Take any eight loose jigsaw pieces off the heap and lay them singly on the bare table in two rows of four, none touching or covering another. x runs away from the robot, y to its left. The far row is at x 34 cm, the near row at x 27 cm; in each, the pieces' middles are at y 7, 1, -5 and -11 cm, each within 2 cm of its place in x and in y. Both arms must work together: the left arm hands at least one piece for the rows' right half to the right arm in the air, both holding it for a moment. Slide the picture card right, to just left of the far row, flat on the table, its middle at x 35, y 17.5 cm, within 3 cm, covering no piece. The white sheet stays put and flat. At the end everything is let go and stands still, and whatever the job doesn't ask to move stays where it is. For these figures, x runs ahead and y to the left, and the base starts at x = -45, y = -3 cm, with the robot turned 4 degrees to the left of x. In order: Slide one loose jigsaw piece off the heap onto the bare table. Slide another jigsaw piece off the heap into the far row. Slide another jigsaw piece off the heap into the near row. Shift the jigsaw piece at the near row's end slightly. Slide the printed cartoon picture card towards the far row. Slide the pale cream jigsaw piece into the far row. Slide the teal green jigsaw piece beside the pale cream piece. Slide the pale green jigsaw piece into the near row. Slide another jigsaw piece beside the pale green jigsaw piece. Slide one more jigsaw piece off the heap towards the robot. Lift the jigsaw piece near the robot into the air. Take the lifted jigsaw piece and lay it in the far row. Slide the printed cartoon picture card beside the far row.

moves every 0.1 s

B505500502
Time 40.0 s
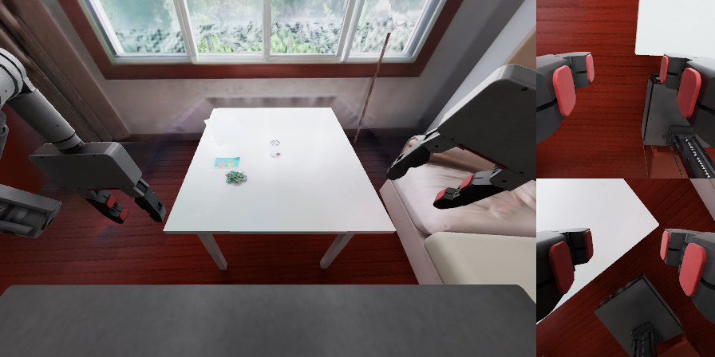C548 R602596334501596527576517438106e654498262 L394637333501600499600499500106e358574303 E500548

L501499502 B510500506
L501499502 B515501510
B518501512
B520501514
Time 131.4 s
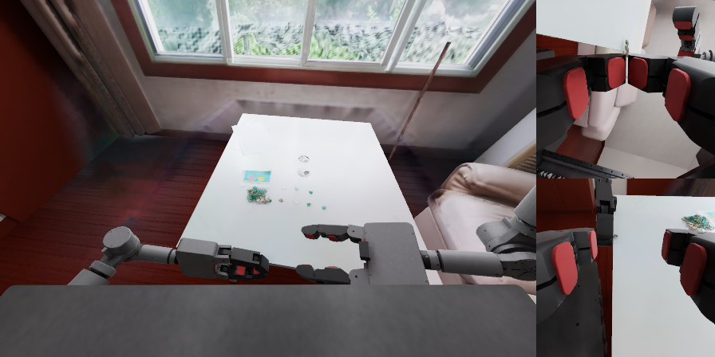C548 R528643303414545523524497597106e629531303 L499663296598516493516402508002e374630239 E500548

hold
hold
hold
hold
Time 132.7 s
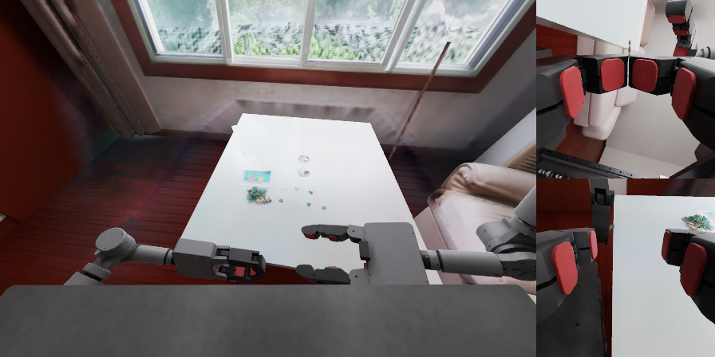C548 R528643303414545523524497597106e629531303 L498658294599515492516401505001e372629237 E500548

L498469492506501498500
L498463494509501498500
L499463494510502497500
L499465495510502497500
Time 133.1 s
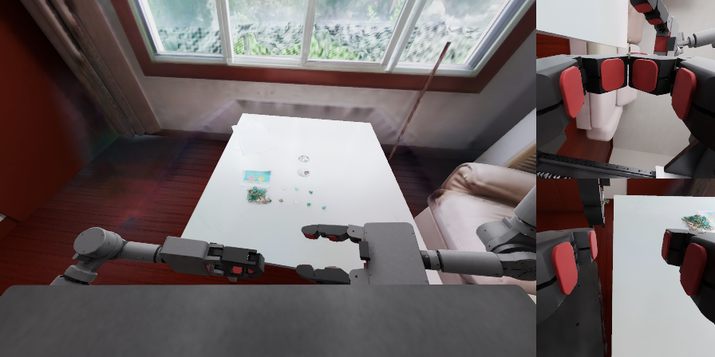C548 R528643303414545523524497597106e629531303 L498643292599513492512401493001e370629235 E500548

L499473498511502497500
L499482502511503497500
L500491507514504496500
L500496510518504495500
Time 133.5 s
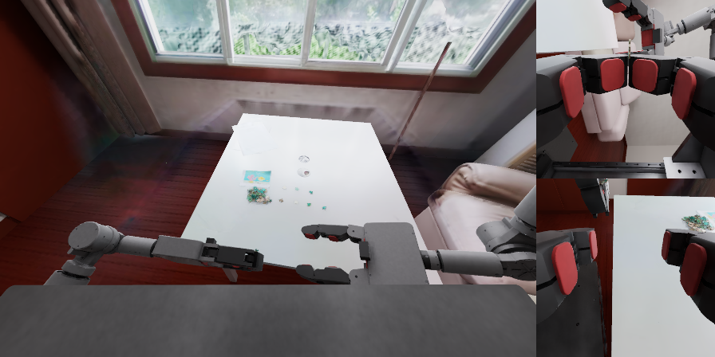C548 R528643303414545523524497597106e629531304 L497637293599509489506404473001e371629238 E500548

R498498501500500501500 L500498514523504493500
R496495503501500503500 L501498517526505492500
R491489505502501506500 L501497518528506492500
R486484507502502509500 L501496519530507491500
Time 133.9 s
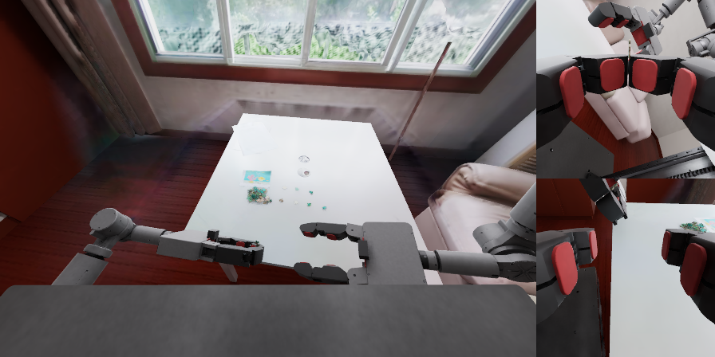C548 R525640304411539525525497597106e630535304 L498637300599503484493421439001e376629250 E500548

R482479509502503512500 L501497519530507491500
R479476510503503514500 L501496520530506491500
R478475510503503515500 L501496519530506491500
R478475510503503514500 L501497519530507492500
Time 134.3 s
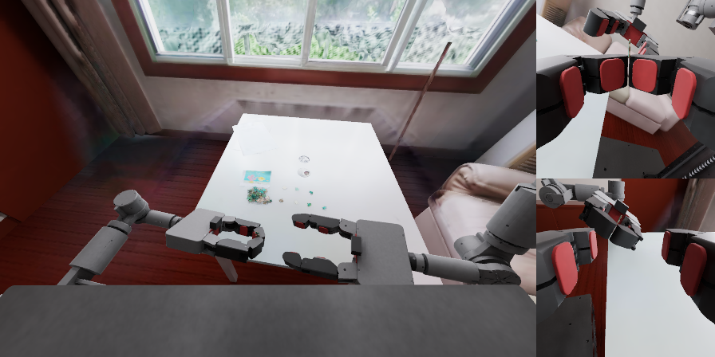C548 R516630308407520530530498595106e632548306 L498636308597499475477457413001e382624268 E500548

R480476510503503513500 L500497518528507492500
R481477509502503513500 L500497517526506492500
R479484509502502510500 L501497513521504494500
R477490509502501508500 L501497511517503496500
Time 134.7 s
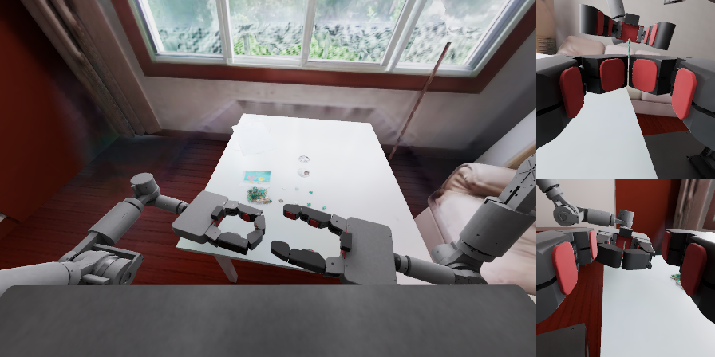C548 R508622312406503533533499594106e629560308 L498635314595500468468492406001e386615285 E500548

R475496510501501504500 L500498508511503497500
R472501510 L500499505506502498500
R471504510 L500499502503501499500
R472505510
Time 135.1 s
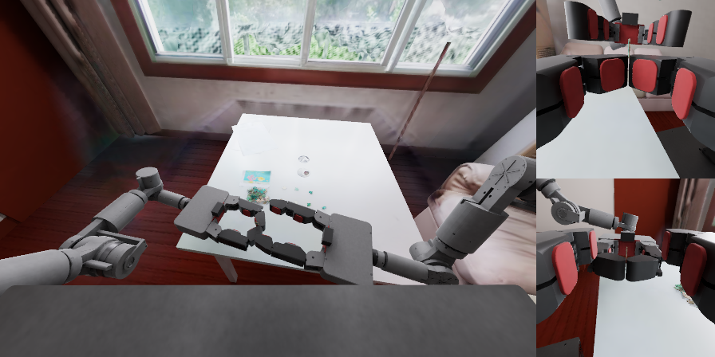C548 R496622317406501534534499594106e622564310 L498635316594500466466501406001e388609291 E500548

R480504507
R487502505
R494501502
R498501501e494502501
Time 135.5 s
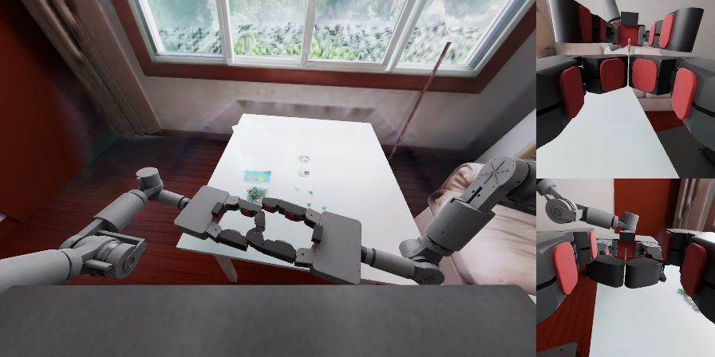C548 R492623319406501534534499594106e618565311 L498635316594500466466500406001e388609291 E500548

Re495502501
hold
hold
hold
R497500500500500501500
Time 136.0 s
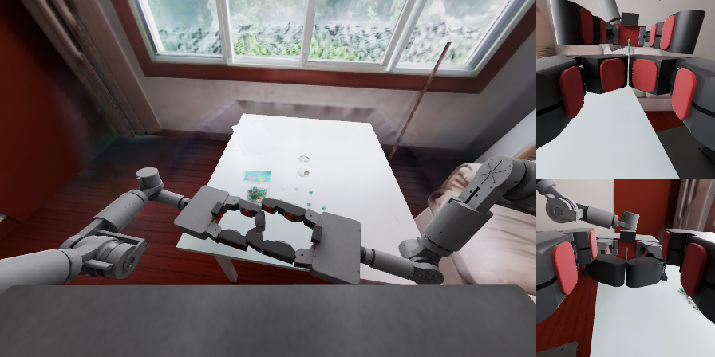C548 R491624318406501534534499594106e617565311 L498635316594500466466500406001e388609291 E500548

R494501500
R493502500
R493502500
R496502500
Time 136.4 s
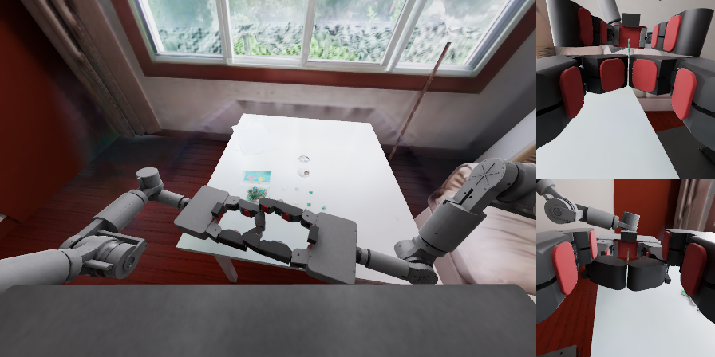C548 R489624319406500534534500594106e616567311 L498635316594500466466500406001e388609291 E500548

hold
hold
hold
hold
R499500501499500501495
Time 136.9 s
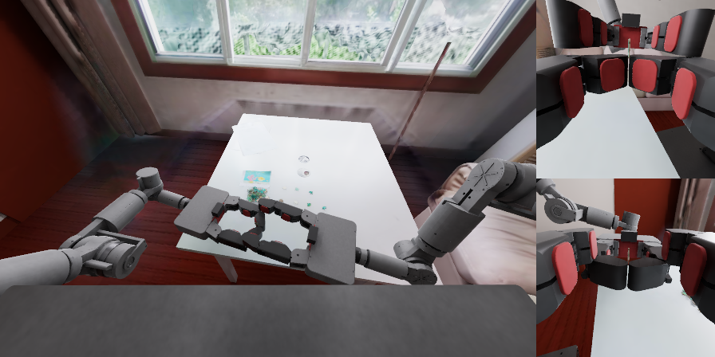C548 R489624319406500534534500594101e615567311 L498635316594500466466501406001e388609291 E500548

R499500501499500501495
R499500500500500500495
R499499500500500500495
R500500500500500500495
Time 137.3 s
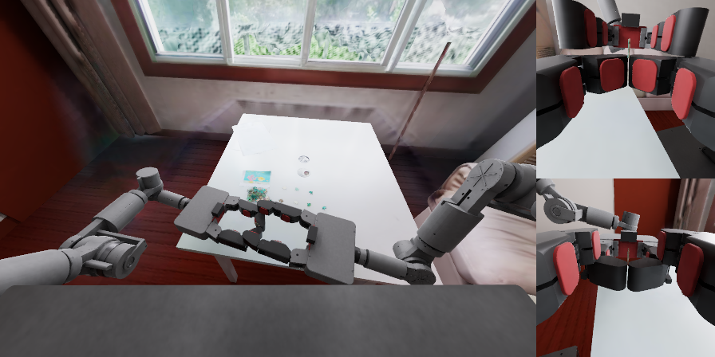C548 R488624319406500534534500594077e615567311 L498635316594500466466501406001e388609291 E500548

R500500500500500500495
R500500501500500500495
R500500500500500500495
R500500500500500500495
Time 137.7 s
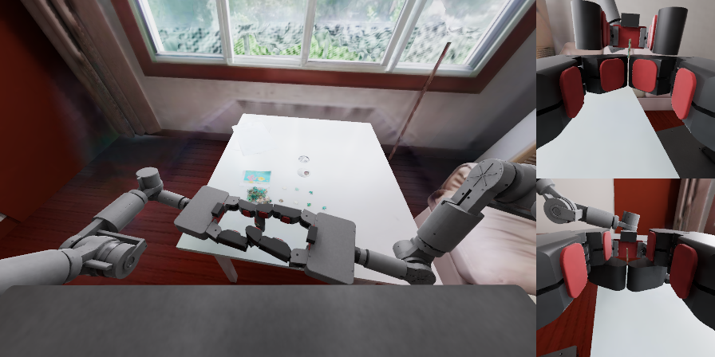C548 R488624319406500534534500594060e615567311 L498635316594500466466501406001e388609291 E500548

R500500500500500500495
R500500500500500500495
R500500500500500500495
R500500500500500500495
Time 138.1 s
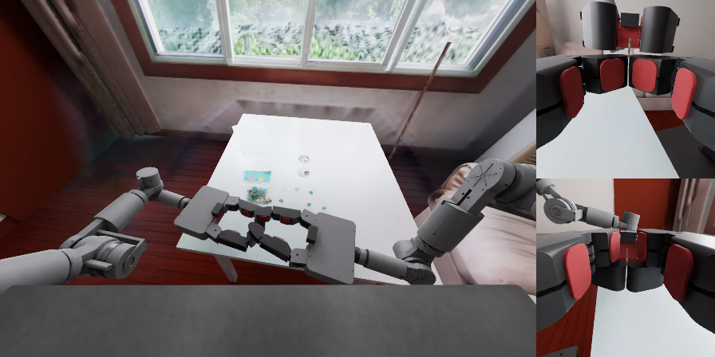C548 R488624319406500534534500594039e615567311 L498635316594500466466501406001e388609291 E500548

R500500500500500500495
R500499500500500500495
R500500500500500500496
R498500501500500500495
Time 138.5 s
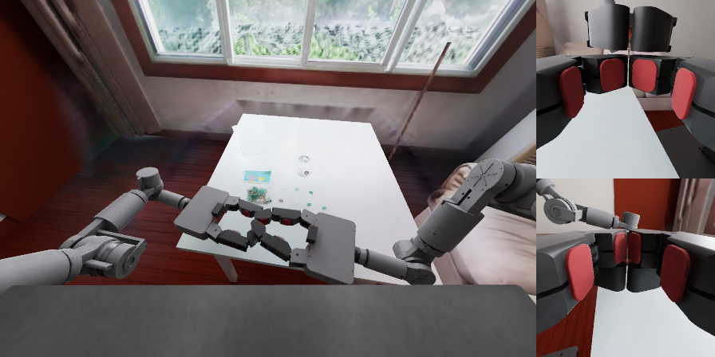C548 R488624319406500534534500594006e615567312 L498635316594500466466501406001e388609291 E500548

R496500501500500500496
R493500502500500500495
R491500503
R490499503
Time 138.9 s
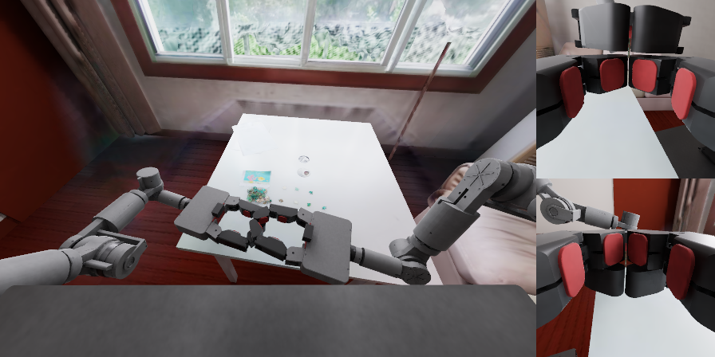C548 R485624320406500534534500594002e613567312 L498635316594500465465501406001e388609291 E500548

R491500503
R494500502500500500508
R497500501
hold
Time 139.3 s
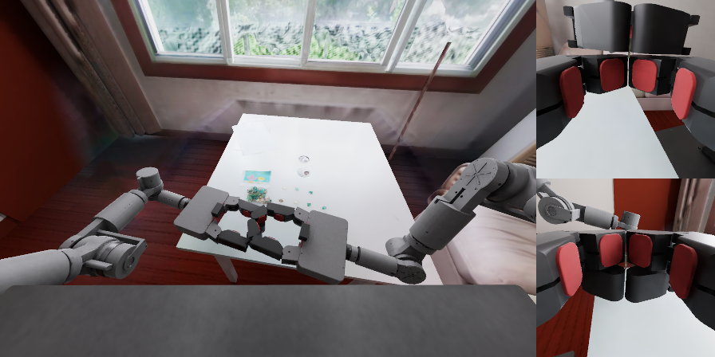C548 R483624321406500534534500594002e612567312 L498635316594500465465501406001e388609291 E500548

hold
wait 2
L499500500500500500540
L498500501500500500540
L496500501500500500540
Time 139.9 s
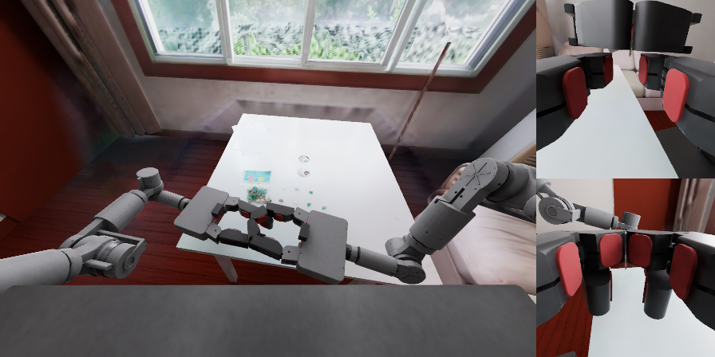C548 R483624321406500534534501594002e612567312 L497635316594500466466500406048e388609291 E500548

L493500502500500500540
L484502506500500500540
L477502509500500500535
L472500511501500500540e491468523
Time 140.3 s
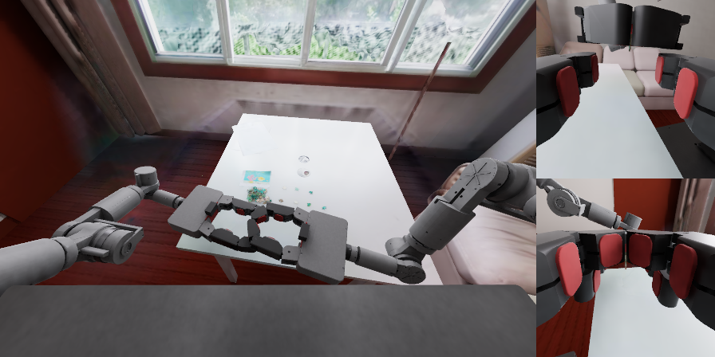C548 R483624321406500534534500594002e612568312 L490636319594500466466500406101e386602297 E500548

L469499512501500500514e487483516
L475499510
L483502507500500499511
L492502503
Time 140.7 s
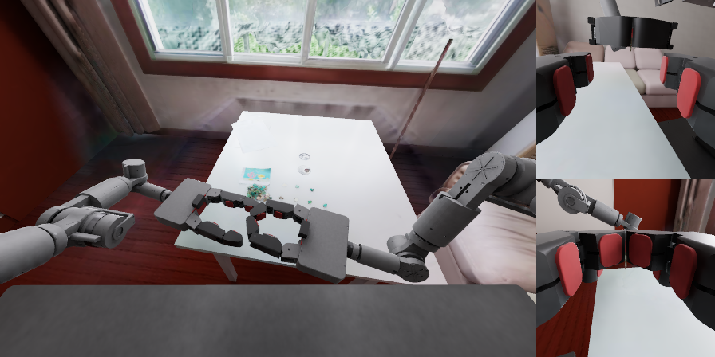C548 R488626319406499534534500594002e618570311 L487637321594501466466501406106e387601300 E500548

R500496499 L497500501
R500495500
R500496500
R500497500
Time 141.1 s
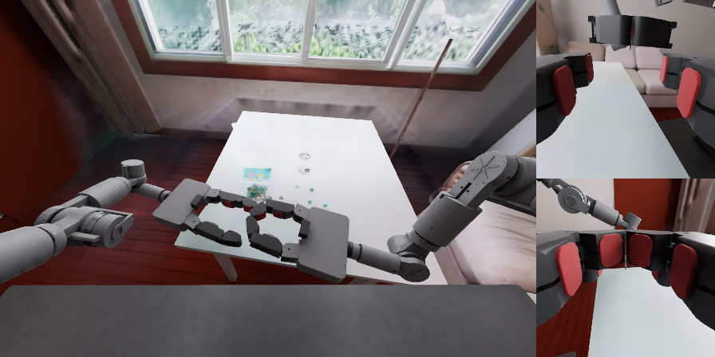C548 R488626319406500534534500594002e618570311 L486638321594501467467500406106e387600300 E500548

hold
hold
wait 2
R503502502499500500500
R506503505498501499500
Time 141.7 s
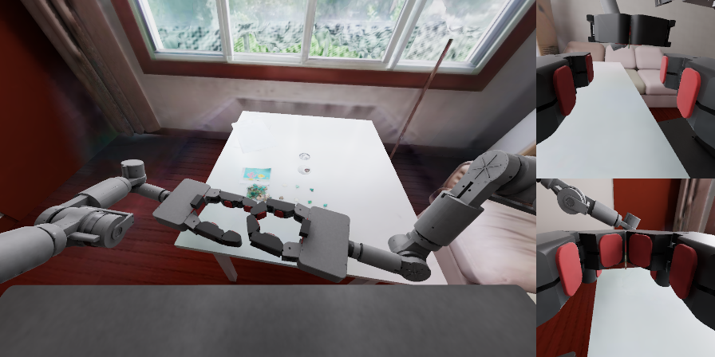C548 R489626320406500534534501594002e619568311 L486637321594501467467500406106e387600300 E500548

R515505512497503498500
R522507518495504497500
R531510526493505496500
R538512531492506495500
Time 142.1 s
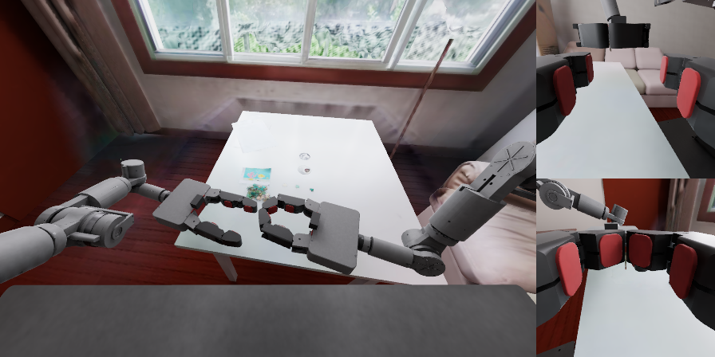C548 R500629328409508540540507591002e626561310 L486637321594501467467500406106e387600300 E500548

R543513534492507495500
R544513536491507494500
R545514537491507494500
R545513537491508494500
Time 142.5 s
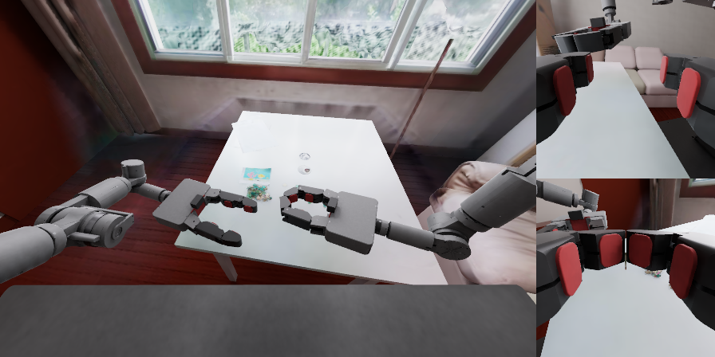C548 R518635343414521547550515585002e635548306 L486637321594501467467500406106e387600300 E500548

R545513536491508494500
R546513537491508494500
R546513537491507494500
R545513537491507494500e498469489
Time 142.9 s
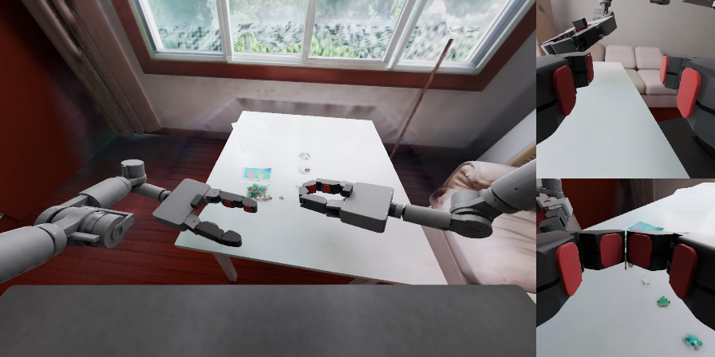C548 R535640356421533552560521577002e639536301 L486637321594501467467500406106e387600300 E500548

R543512536491507494500e494473491
R541512534491507494500
R534511528493506495500
R528510523494504496500
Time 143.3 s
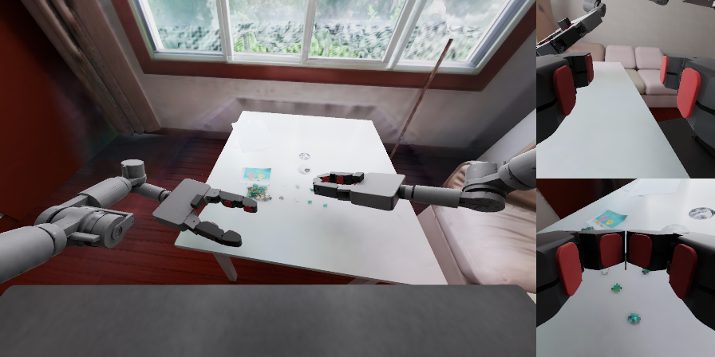C548 R553645372431547555570525567002e637527298 L486637321594501467467500406106e387600300 E500548

R521515517496503497500
R516521513498502498500
R510522509
R507521505
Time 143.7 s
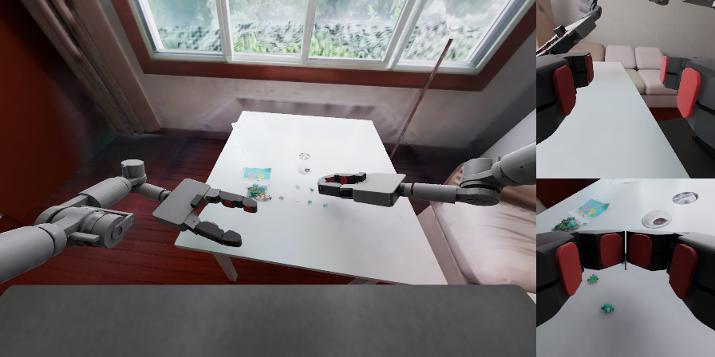C548 R560653376433551555572525565002e636531300 L486637321594501467467500406106e387600300 E500548

R503516503
R503514502
R501508502500500500518
R500504500500500500518
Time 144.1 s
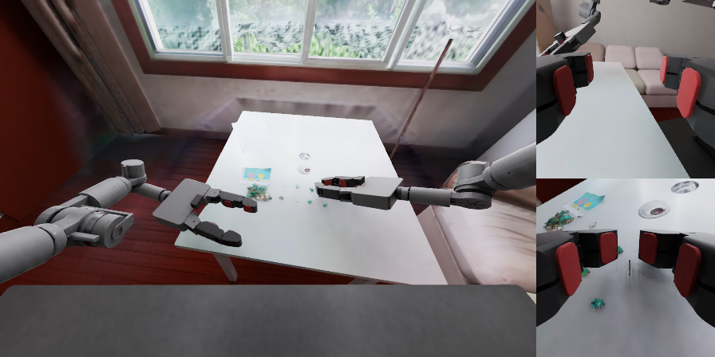C548 R561658377433551554572526564014e636535302 L486637321594501467467500406106e387600300 E500548

R500500500500500500517
R501499499500500500516
R501496499500500500521
R502493499500500500523
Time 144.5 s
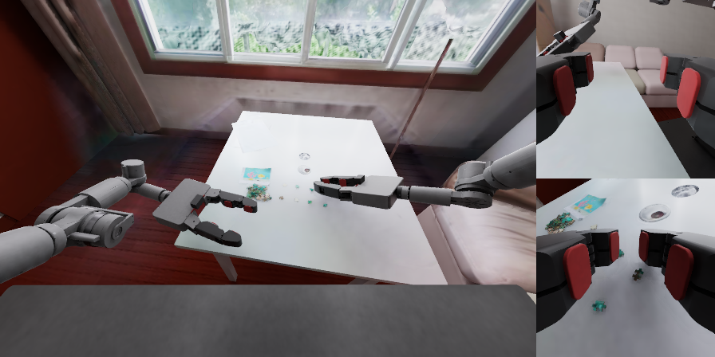C548 R560657377433550555572525565041e636534301 L486637321594501467467500406106e387600300 E500548

R503489498500500500537
R504486497500500500530
R505482496500500500540
R506479496500500500529
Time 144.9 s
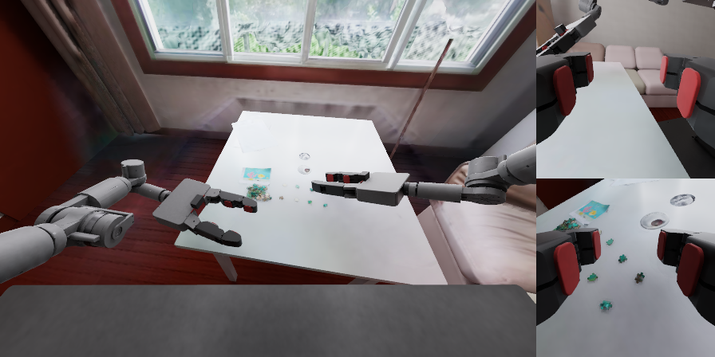C548 R562650376433550554572525565100e636528298 L486637321594501467467500406106e387600300 E500548

R488477500500500500512
R470477504
R461487504499499499500e471484503
R460496504499499498500e468490507
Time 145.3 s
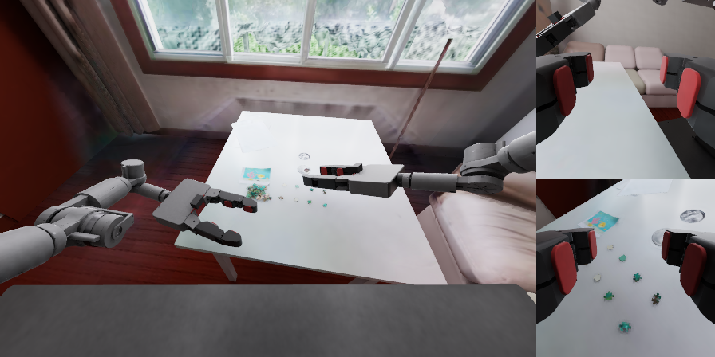C548 R551642377433551554572525565106e629521297 L486637321594501467467500406106e387600300 E500548

R450504504499499497500
R442506504498499496500
R434507504498498496500
R432508504498498496500
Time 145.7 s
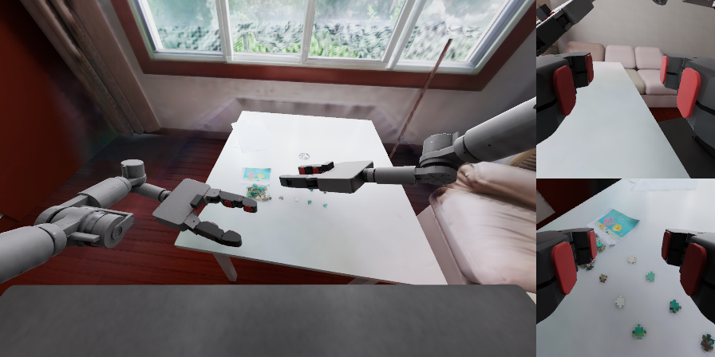C548 R527645379435556551572522566106e612519300 L486637321594501467467500406106e387600300 E500548

R434507504498498496500
R437507503498498496500
R448507502498499497500
R458506501498499498500
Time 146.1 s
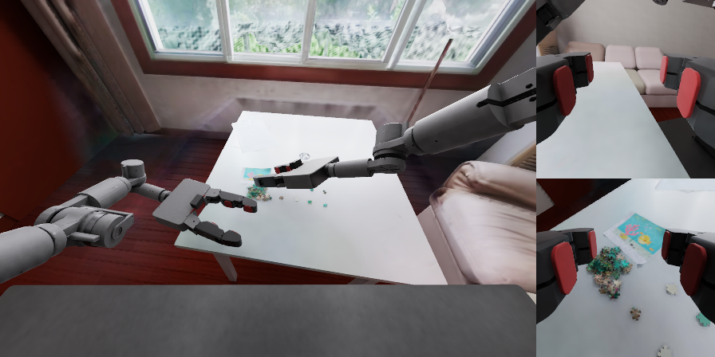C548 R502647380436560548571521567106e595520301 L486637321594501467467500406106e387600300 E500548

R473503501
R484502501
R492501500
R498501500
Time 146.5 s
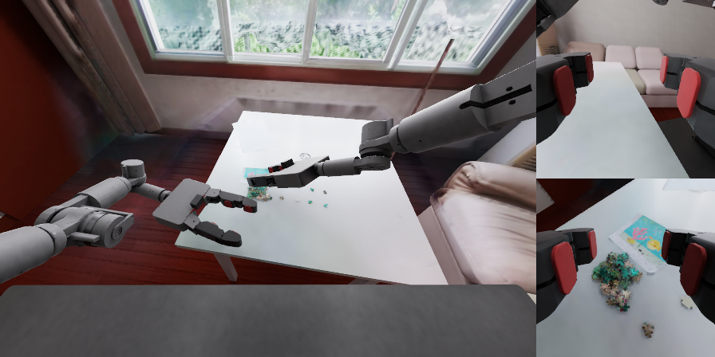C548 R497648381437561548571521567106e591521301 L486637321594501467467500406106e387600300 E500548

hold
hold
R495502502
R491503504500500499500
R481506509
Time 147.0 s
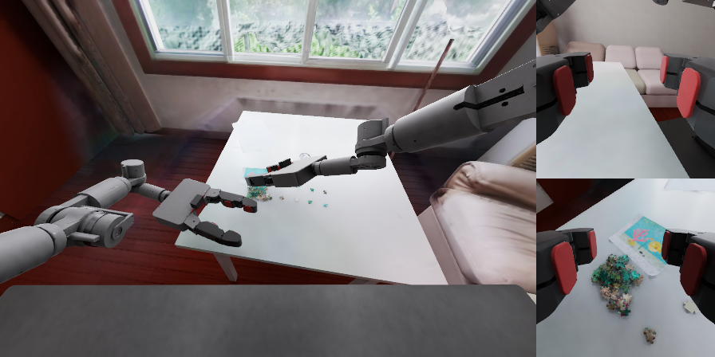C548 R494649383438561548572520567106e589523302 L486637321594501467467500406106e387600300 E500548

R473509514499499500500
R472510513
R476509512
R484510506
